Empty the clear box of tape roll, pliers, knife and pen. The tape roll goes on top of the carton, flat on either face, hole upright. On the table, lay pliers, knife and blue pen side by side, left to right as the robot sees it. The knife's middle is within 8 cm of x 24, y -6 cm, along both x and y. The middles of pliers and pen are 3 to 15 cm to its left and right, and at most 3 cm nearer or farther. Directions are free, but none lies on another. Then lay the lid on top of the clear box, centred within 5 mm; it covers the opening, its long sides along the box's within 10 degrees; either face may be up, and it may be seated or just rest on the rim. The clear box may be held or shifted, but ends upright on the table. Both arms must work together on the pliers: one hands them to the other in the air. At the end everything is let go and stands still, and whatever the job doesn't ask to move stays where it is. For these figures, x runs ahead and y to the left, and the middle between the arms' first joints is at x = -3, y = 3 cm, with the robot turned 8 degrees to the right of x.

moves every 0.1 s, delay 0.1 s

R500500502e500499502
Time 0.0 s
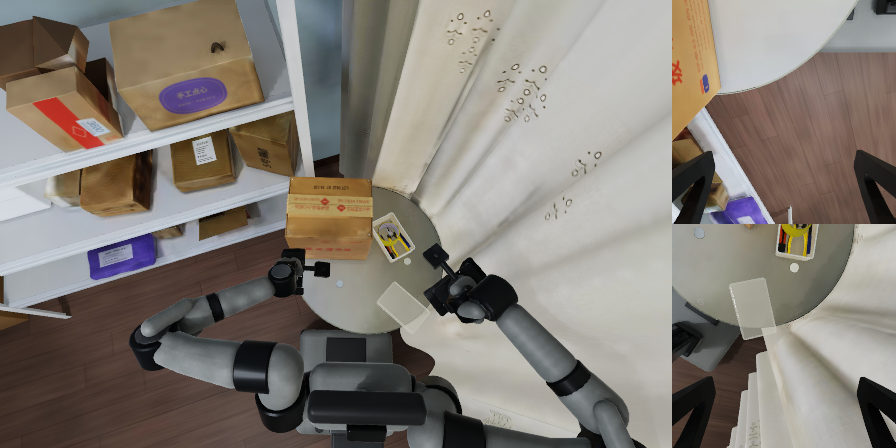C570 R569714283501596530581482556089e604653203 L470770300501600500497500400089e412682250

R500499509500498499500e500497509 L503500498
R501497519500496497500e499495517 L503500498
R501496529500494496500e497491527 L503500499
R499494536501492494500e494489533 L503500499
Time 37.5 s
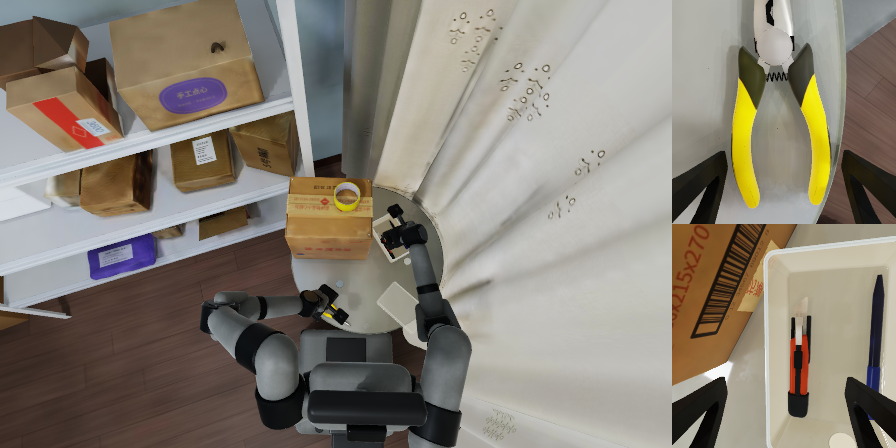C570 R552810344462591518585527545074e572751255 L488832286503600495437498422073e430718266

hold
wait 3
L499475500499499498500
L498450501499498497500
Re496503498 L491440504497494492500
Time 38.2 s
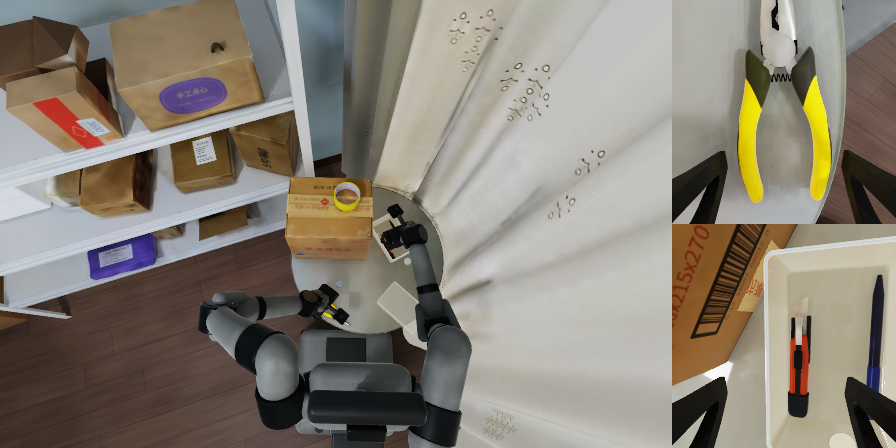C570 R552810344462591518585527545074e571751255 L490827285506600495438500422073e428715265

Re496503498 L481448505494490488500
R497500499 L480473502496492493500
R497502497 L487492499499497499500
R499501498 L502498497
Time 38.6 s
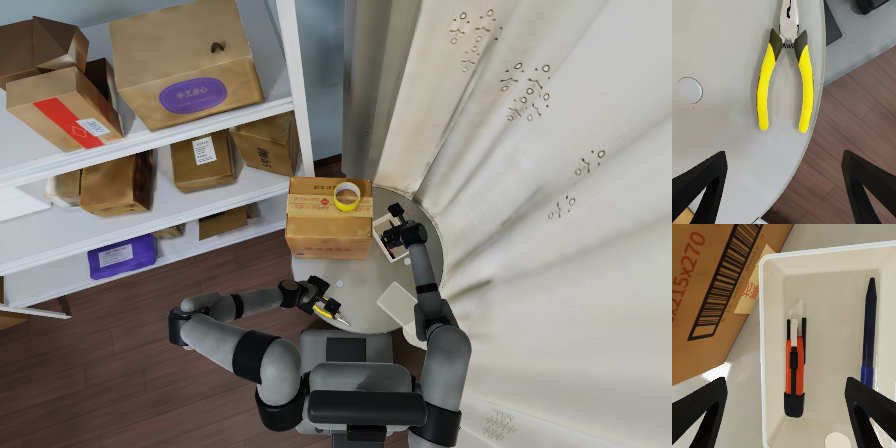C570 R553810345462591519586526544074e571752256 L484811288517598492446502416073e419701260

L504498496
L504499496
L503499496
L502499497
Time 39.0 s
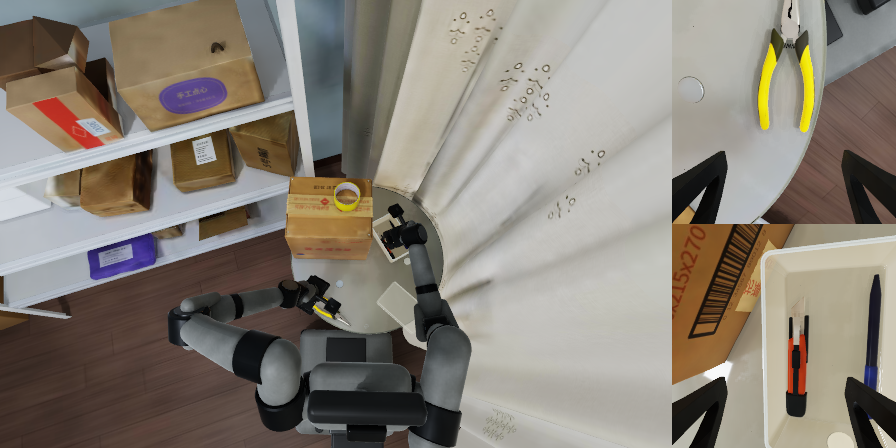C570 R552810345462591518585527544074e571752255 L485811288517598492446503416073e419701260

L501499498
hold
hold
hold
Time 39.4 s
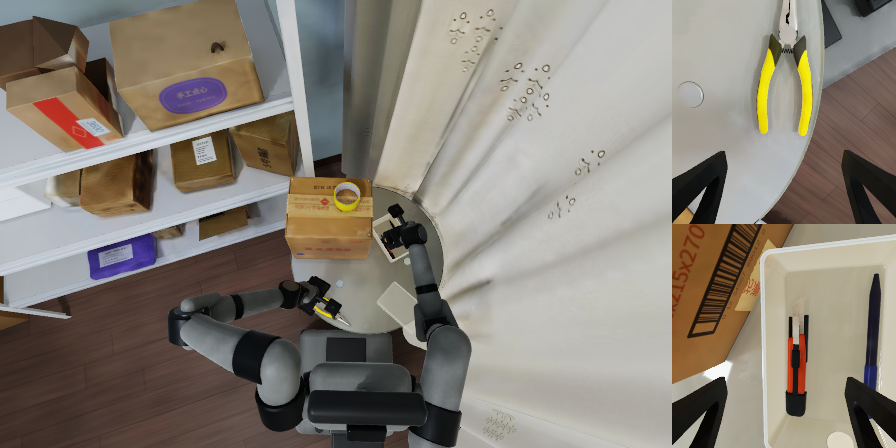C570 R552810345462591518585527544074e571751256 L485811287518598491445503416073e419701260

hold
R500511499494499501460 L495488501497495493500
R500522497487498502460 L490476501494490486500
R501523498490498501468 L480470506494486485500
R498515503497499500489 L476471507494487486500
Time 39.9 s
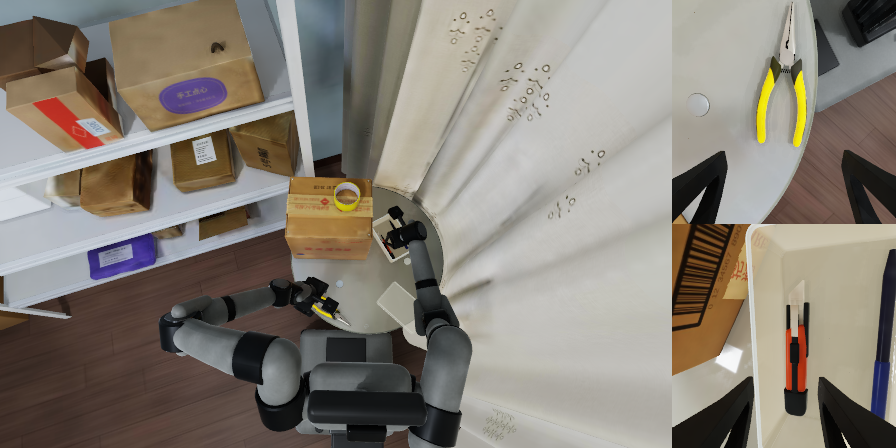C570 R553817343460591508585533542034e570749260 L485805286532594486451504413073e416697256

R496515503 L481470504493488485500
R499518500 L481470506494487485500
R502515500 L479472505493487485500
R501513500 L477474504493487485500
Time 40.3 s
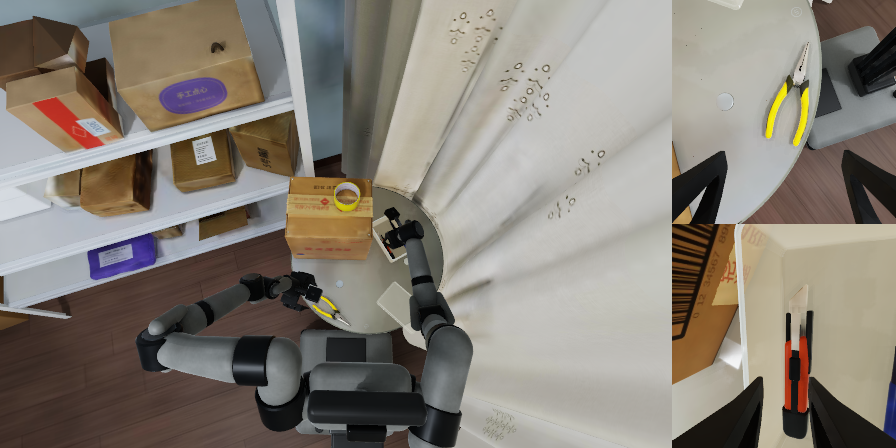C570 R551822344459591507583534543028e567748262 L480791288555582485467505406073e411688248

R501508500 L477474503492487485500
R502503500 L479473502492487485500
R503501500 L484485502495492492500
R504501501 L490497501498497499500
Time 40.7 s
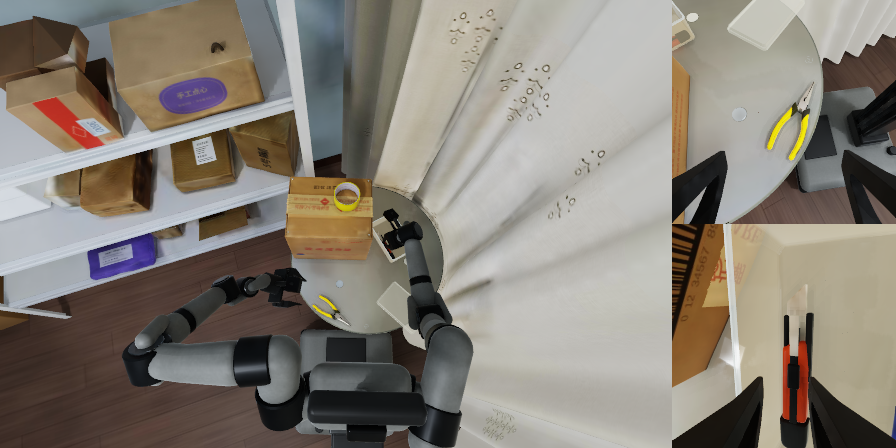C570 R550825344459591506583535543028e565748263 L474780289573567488483500401073e409684242

R504502500 L496502501
R504501501 L498501501
R503501500 L498501501
R502501500 L498501501
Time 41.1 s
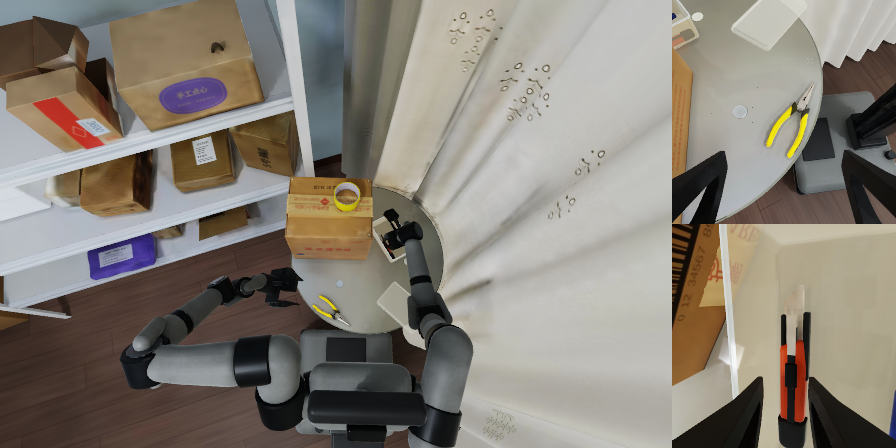C570 R551825344459591507584534543028e565748263 L473780289574566488485500401073e409683241

L498501501
L498501501
L498501501
hold
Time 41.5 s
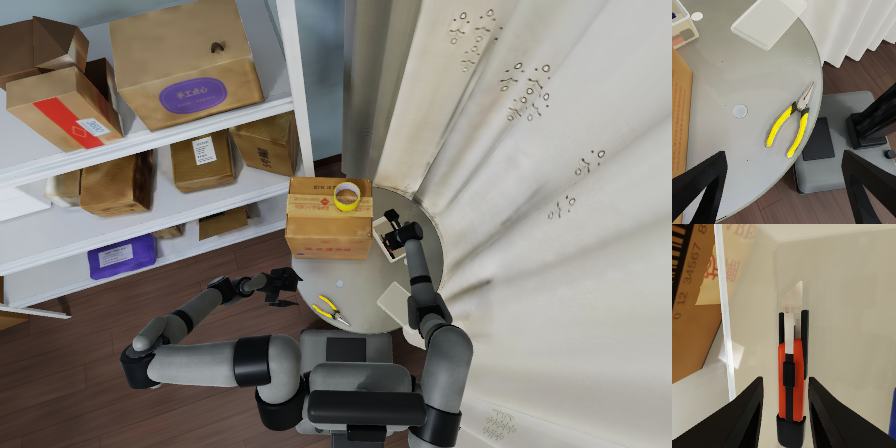C570 R551825343460591507584534543028e565748263 L472780290574567488485499401073e409683241

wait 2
R501503500
R501506500
R499509499
R497509500
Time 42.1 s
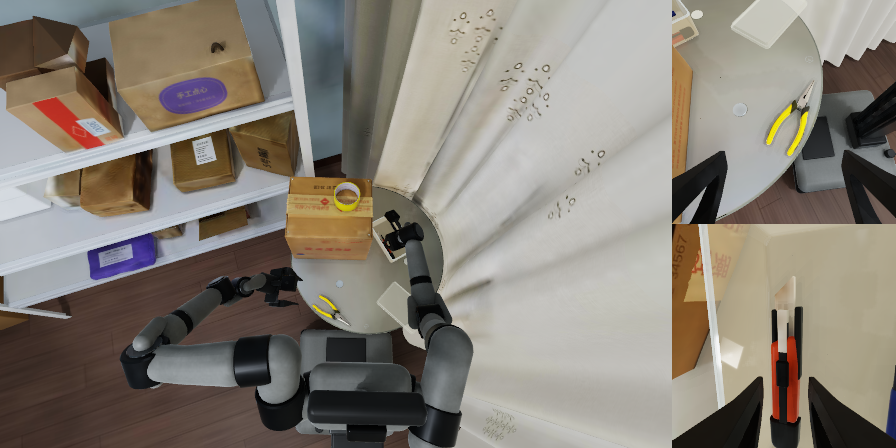C570 R552827343460591507584534542028e565748263 L472780290574567488485499401073e409683241

R496508500
R497506501
R498503501
R498501501
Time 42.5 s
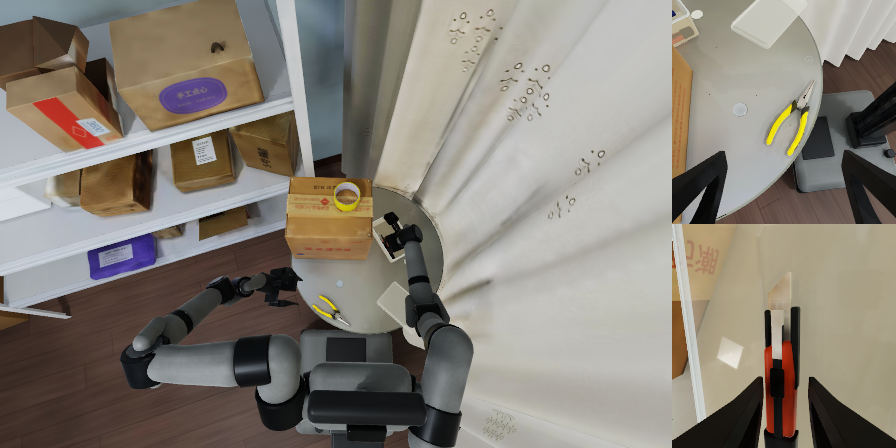C570 R551831343460591506584534542028e564748264 L472780290573567488485499401073e409683241

R498500501501499500472
R497501500501500500472
R497501500500500500480
R497500499500500500480
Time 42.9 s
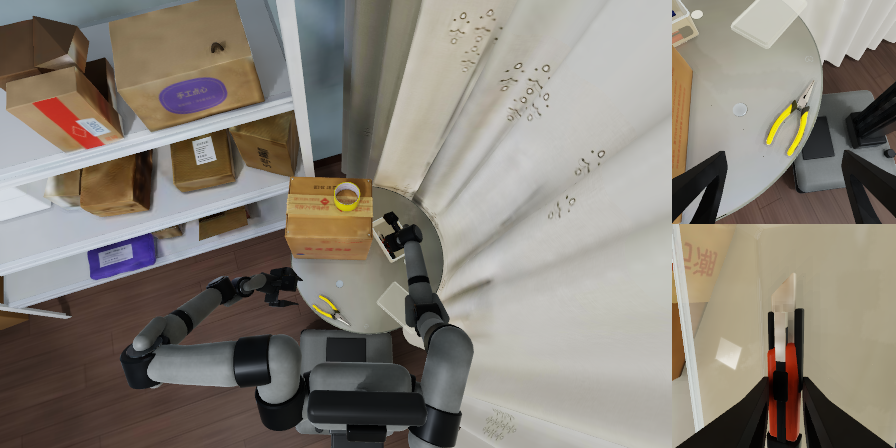C570 R551831343460592507584533543021e563748264 L472780290573567488485499401073e409683241

R498500500500500500480
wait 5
R499494500
R500488500
R502476502
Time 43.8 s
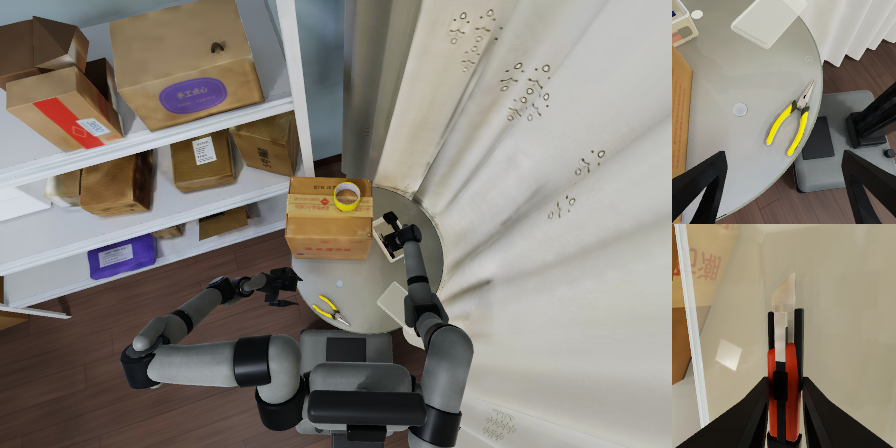C570 R551830343460592508584533542021e563748264 L472780290573567488485499401073e409683241

R504470502
R506466502
R506465502
R504471489504503502490
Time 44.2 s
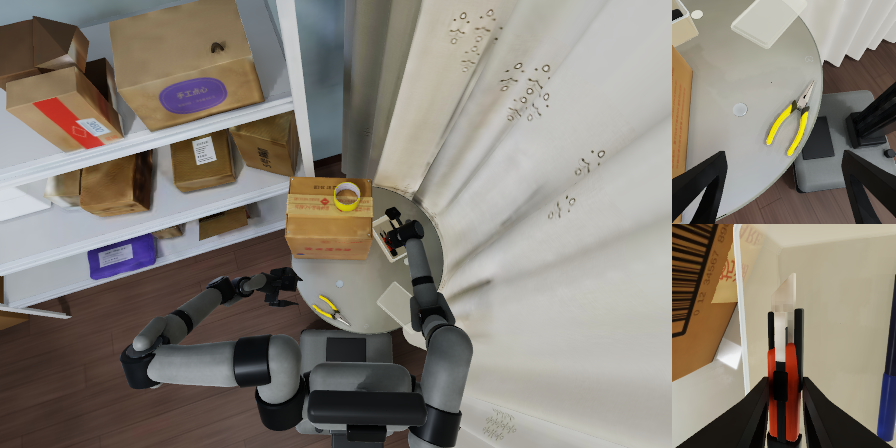C570 R552819344461592507584533542021e568749260 L472780290573567488485499401073e409683241

R503478475507506504490
R503505453508510506490
R507529441508513506490
R499533436507509505490
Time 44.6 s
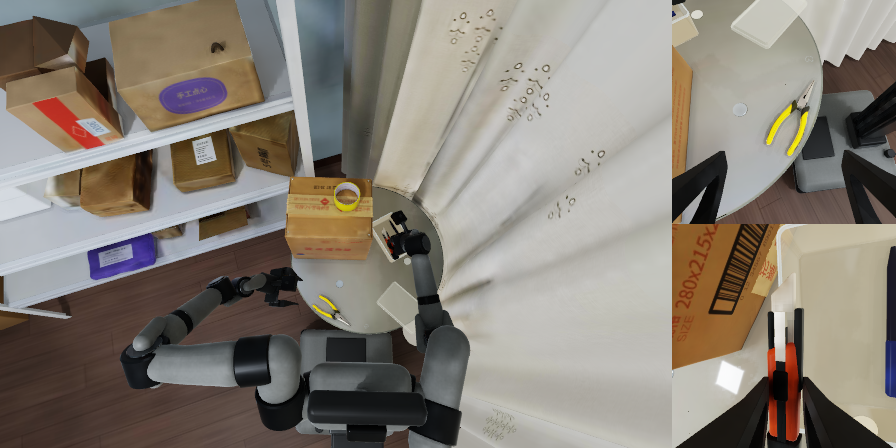C570 R553811335458588523587531538021e570757244 L472780290573567488485499401073e409683241

R485527438506503505490
R475515446503496503490
R472514446499491501490
R464507452496483497490
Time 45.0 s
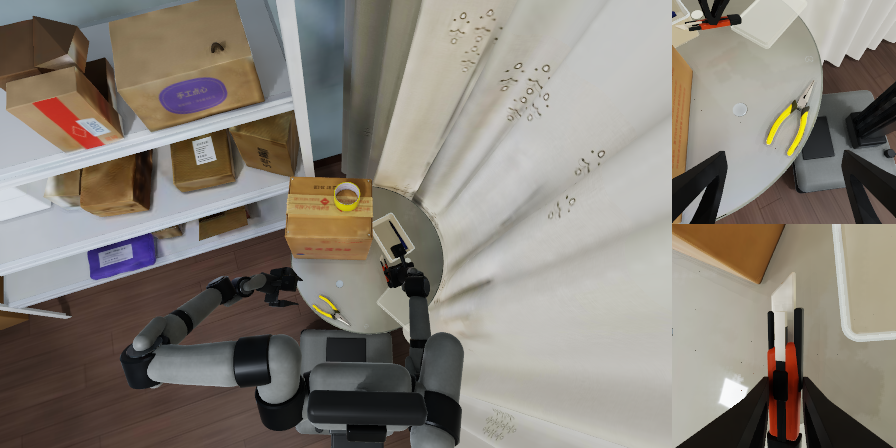C570 R547821312455584530586533538021e563765218 L472780290573567488485499401073e409683241

R461502457495479495490
R460499460493477494490e526492506
R464498464493476493490
R461496465492475493490
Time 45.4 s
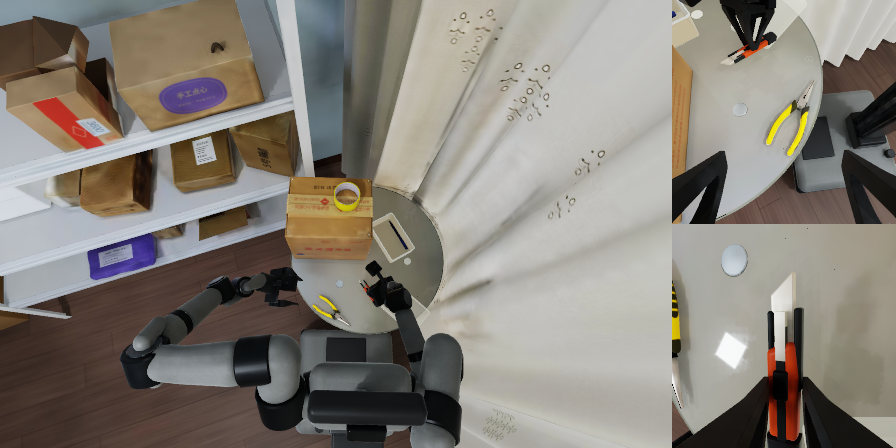C570 R529822295454588509574532559021e570763213 L472780290573567488485499401073e409683241

R464499465492476492490
R483509481495486495490
R499517497499496498490
R506521503
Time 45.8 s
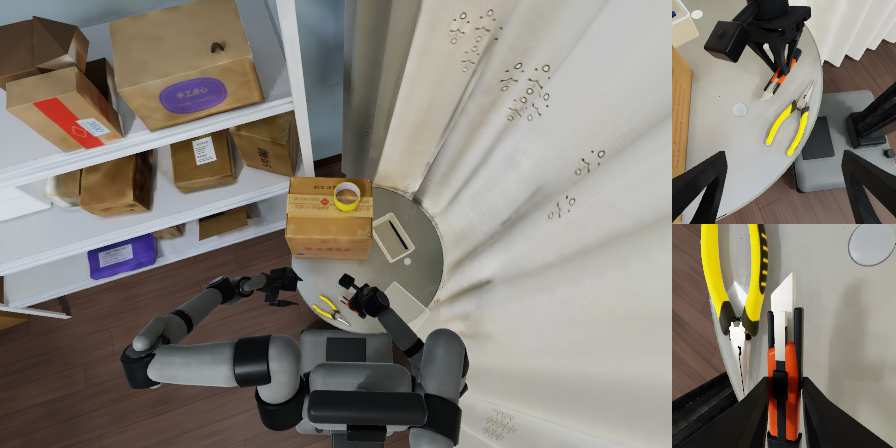C570 R516823284460591490559533574020e575760223 L472780290573567488485499401073e409683241

R499518497
R498512498
R501509501
R500505501
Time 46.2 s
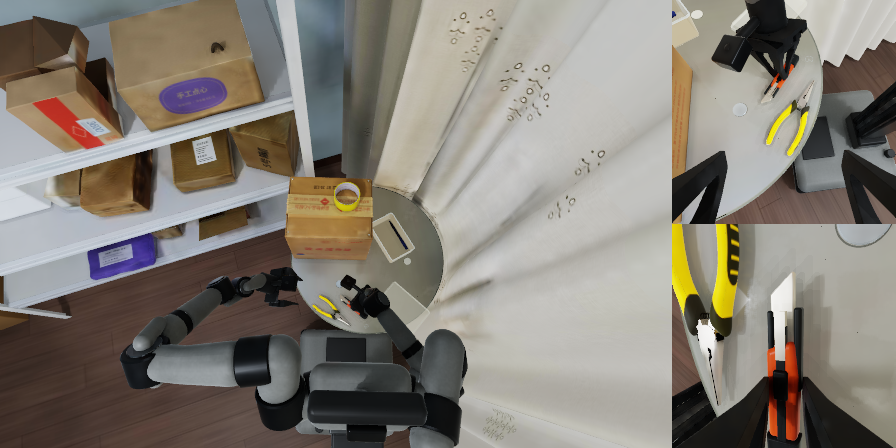C570 R517829284461592490559533573020e573761221 L472780290573567488485499401073e409683241

R500502500e495502497
hold
hold
hold
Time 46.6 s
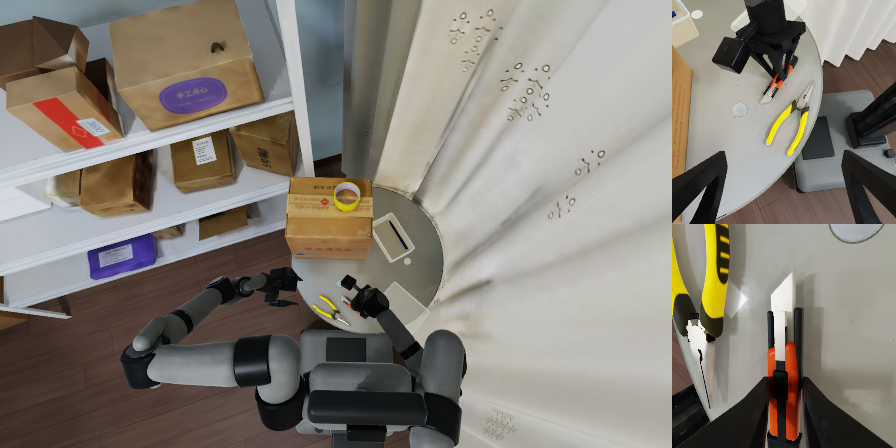C570 R518830284462592491560532573021e572762220 L472780290573567488485499401073e409683241

hold
R500500500500500501514
R500500500500500500511
R500501499499500500510
hold
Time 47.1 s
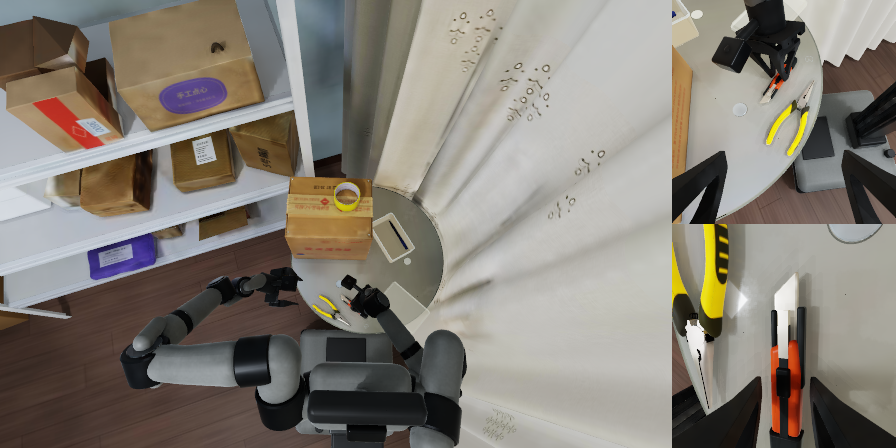C570 R518831284461592491560533573030e572762220 L472780290573567488485499401073e409683241

hold
hold
R503484501
R506467503
R520463519506502502500
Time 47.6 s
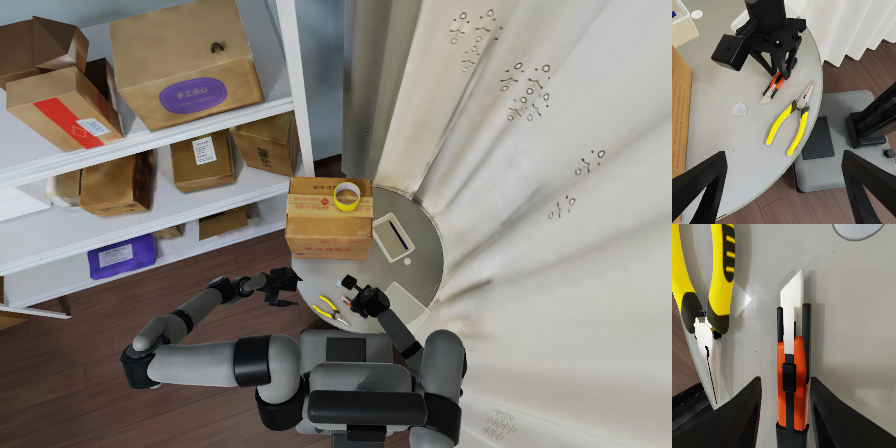C570 R518827284461591489560534572030e573761220 L472780290573567488485499401073e409683241

R534471531511506504500
R546484534512509505508
R542490530511508507508
R541492532511508508510
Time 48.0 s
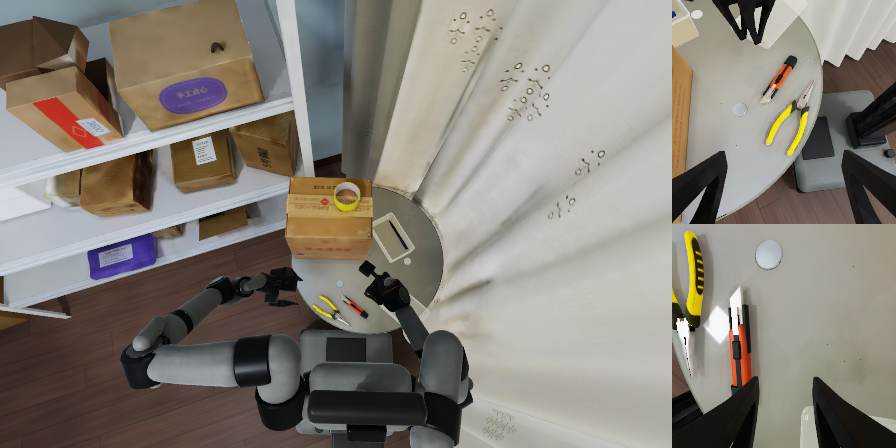C570 R533816297456590507565526572035e578760217 L472780290573567488485499401073e409683241

R541490535512508508506
R537488539512509505508
R535489542511509503506
R529488548510510497512
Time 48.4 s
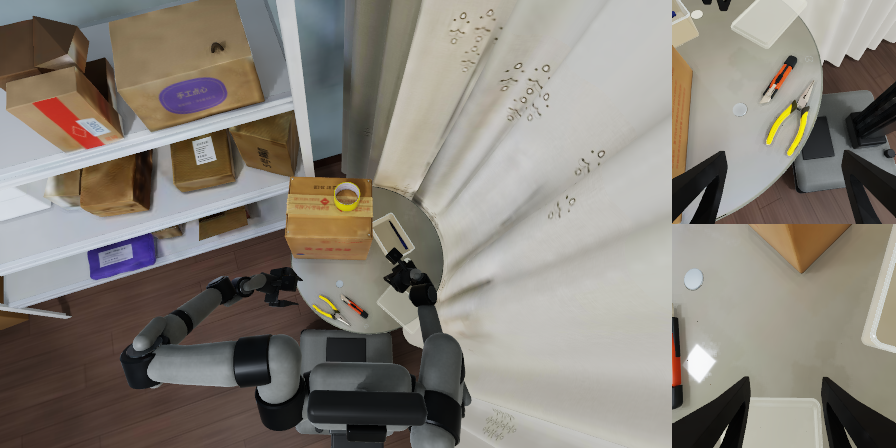C570 R550812311452583527571520567046e575762214 L472780290573567488485499401073e409683241

R528484556510511490509
R517479562507511484514
R509481562503511479510
R503481564502511477515
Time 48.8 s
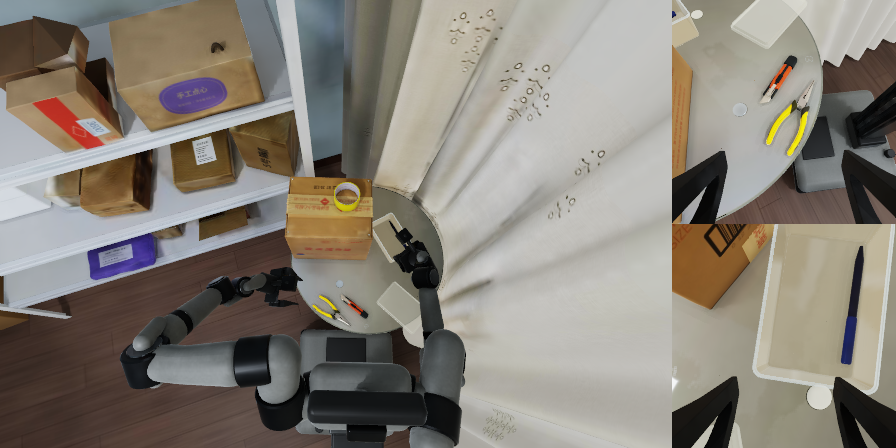C570 R560808331471587540582501557062e572762227 L472780290573567488485499401073e409683241

R505481565503511475510
R502501541502507484506
R497520519502502495500
R499523501
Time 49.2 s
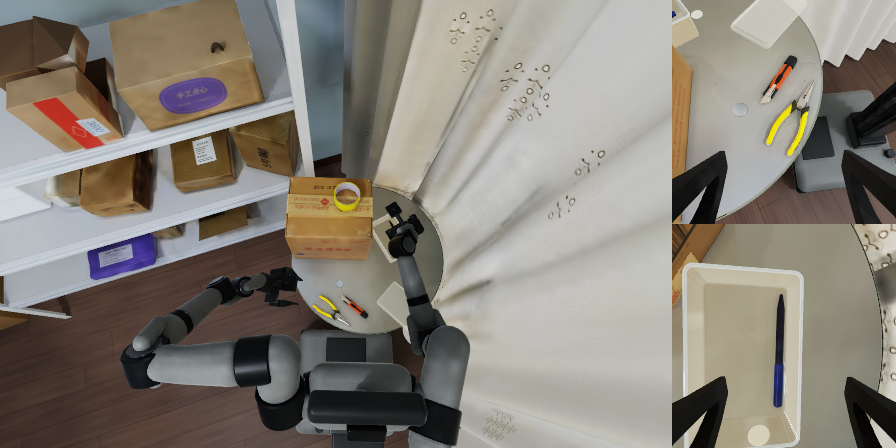C570 R561805352499590544586478547074e567757248 L472780290573567488485499401073e409683241

R504514495
hold
R502498502
R502497502
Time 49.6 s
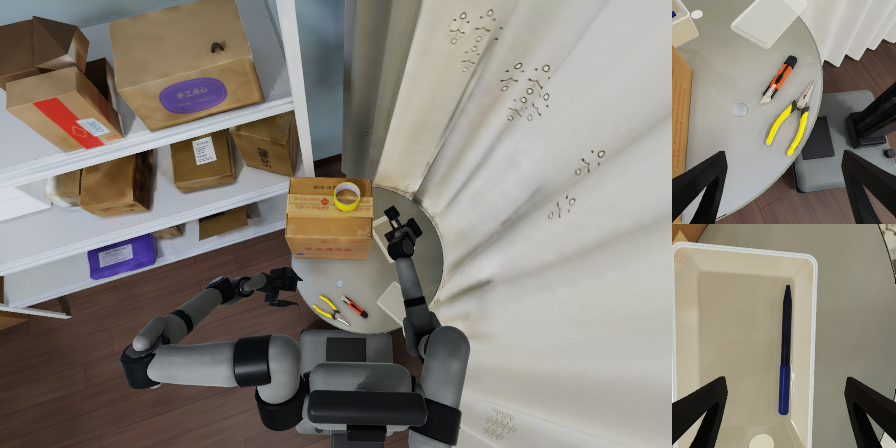C570 R562811350499591542586479547074e565758248 L472780290573567488485499401073e409683241

R502497502
R502498502
R501498501
hold
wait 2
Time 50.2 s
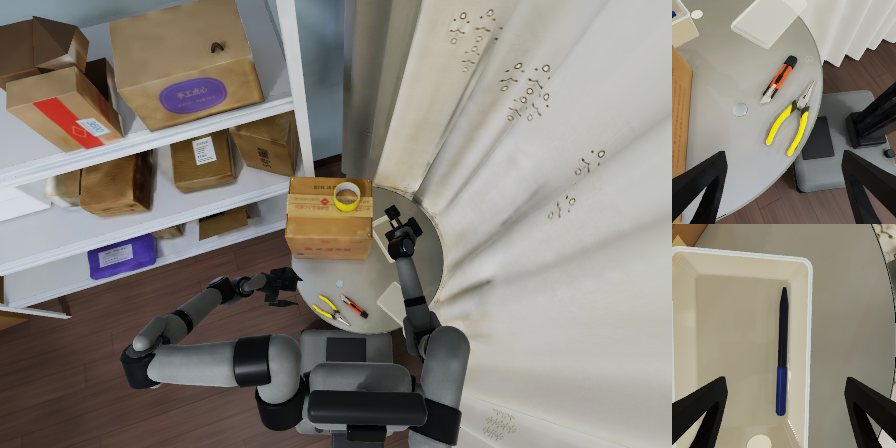C570 R562811351499590543586479547074e565758248 L472780290573567488485499401073e409683241

hold
R501512504502505495460
R501524508504510491460
R496529504501507495460
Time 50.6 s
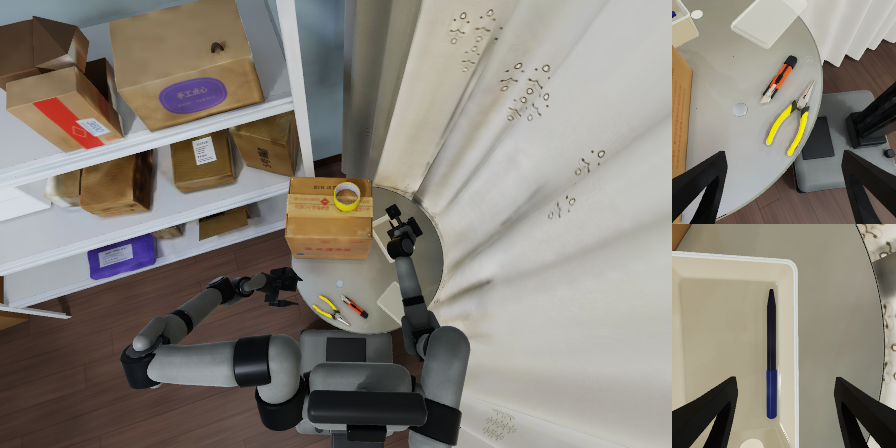C570 R564812353507589546587472541050e562758248 L472780290573567488485499401073e409683241

R494527498499502500478
R502521499499500500494
R503520499
R498518498
